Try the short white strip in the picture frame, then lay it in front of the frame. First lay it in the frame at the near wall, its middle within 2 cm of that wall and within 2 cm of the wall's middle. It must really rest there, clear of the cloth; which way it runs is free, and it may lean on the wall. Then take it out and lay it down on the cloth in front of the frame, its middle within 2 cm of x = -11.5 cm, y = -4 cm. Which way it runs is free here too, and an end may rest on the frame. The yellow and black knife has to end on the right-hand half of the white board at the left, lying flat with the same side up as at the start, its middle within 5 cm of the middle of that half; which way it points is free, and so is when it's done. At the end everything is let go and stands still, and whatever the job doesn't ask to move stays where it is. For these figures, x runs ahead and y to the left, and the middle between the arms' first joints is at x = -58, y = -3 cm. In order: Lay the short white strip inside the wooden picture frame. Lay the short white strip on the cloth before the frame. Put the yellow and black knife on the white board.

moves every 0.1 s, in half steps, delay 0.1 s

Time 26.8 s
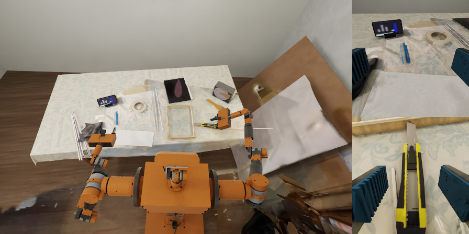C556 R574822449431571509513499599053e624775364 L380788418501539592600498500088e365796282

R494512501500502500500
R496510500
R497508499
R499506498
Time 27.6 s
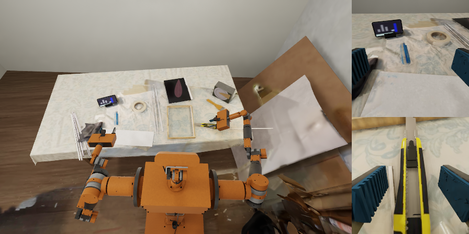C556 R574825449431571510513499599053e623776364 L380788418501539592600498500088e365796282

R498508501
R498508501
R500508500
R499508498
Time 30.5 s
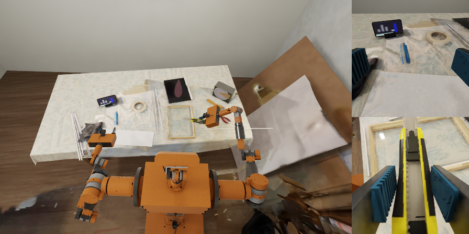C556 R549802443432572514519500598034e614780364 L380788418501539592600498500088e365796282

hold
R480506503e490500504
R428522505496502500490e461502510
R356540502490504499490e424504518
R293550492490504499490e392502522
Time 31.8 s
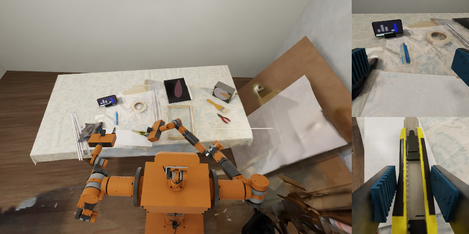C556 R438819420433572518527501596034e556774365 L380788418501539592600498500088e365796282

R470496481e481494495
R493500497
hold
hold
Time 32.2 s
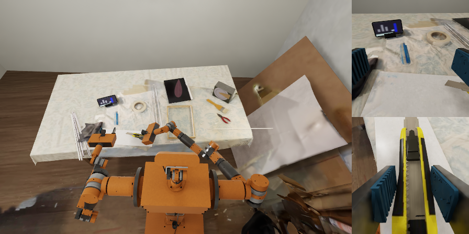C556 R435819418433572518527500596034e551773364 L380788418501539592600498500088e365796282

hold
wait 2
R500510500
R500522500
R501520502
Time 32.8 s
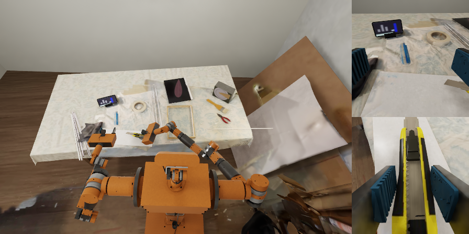C556 R435820418433572519527500596034e551773363 L380788418501539592600498500088e365796282

R500522500
R500526500
R502516499
R501514497e492508486
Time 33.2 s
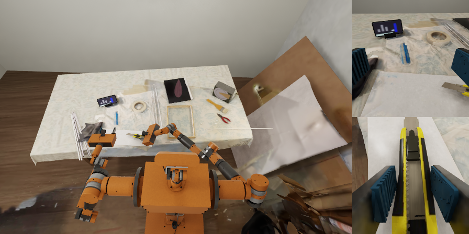C556 R435825418433572519527500596034e550774362 L380788418501539592600498500088e365796282

R500518500e489508486
R498516497
R500512500
R500506500500500500527
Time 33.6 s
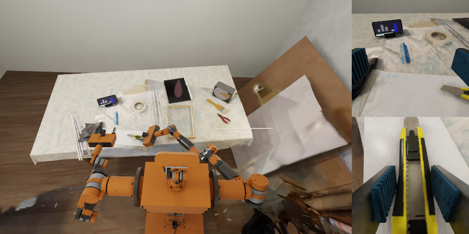C556 R435828418433572519527500596034e549775360 L380788418501539592600498500088e365796282

R500502500500500500527
R500500500500500500523
R500500500500500500511
hold
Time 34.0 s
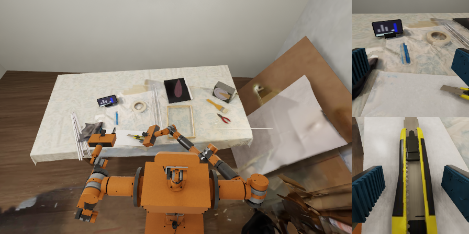C556 R435828418433572519527500596060e549775360 L380788418501539592600498500088e365796282

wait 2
R500478500500500500507
R502454499500500500507
R517432497502500499511
R534422493502500499508
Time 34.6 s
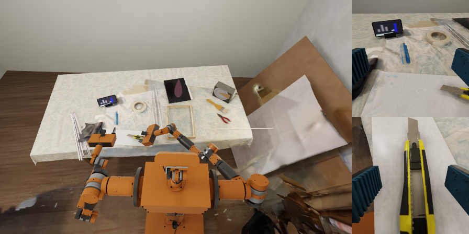C556 R436820417433572518527500596071e553775362 L380788418501539592600498500088e365796282

R555420490500500500510
R570424485500500500507
R570432487501502502510e550522502
R564438489501502502507e537520496
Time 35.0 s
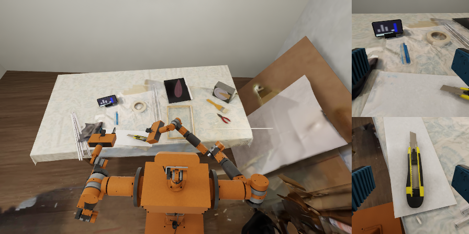C556 R449803414433572519527500596085e562777365 L380788418501539592600498500088e365796282

R546454488
R535464492
R518482496
R507496503
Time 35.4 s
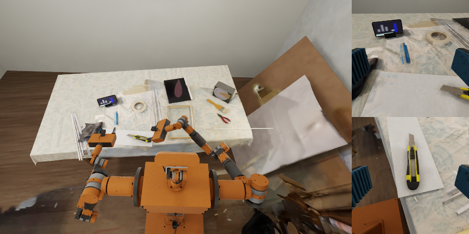C556 R456795412433571519527500596088e567779366 L380788418501539592600498500088e365796282

hold
hold
hold
hold
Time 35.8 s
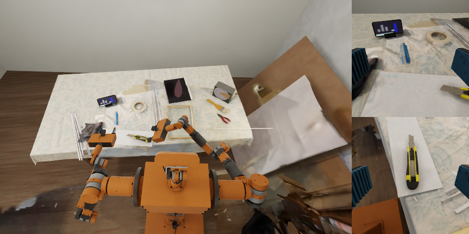C556 R456795412433571519527500596088e568778366 L380788418501539592600498500088e365796282

hold
hold
hold
hold
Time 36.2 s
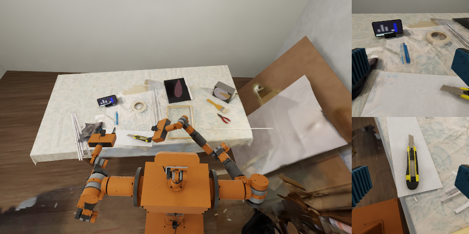C556 R456795412433571519527500596088e568778366 L380788418501539592600498500088e365796282

hold
hold
hold
hold
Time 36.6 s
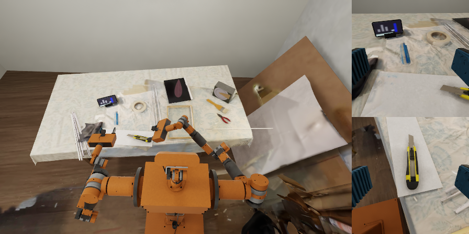C556 R456795412433571519527500596088e568778366 L380788418501539592600498500088e365796282

done
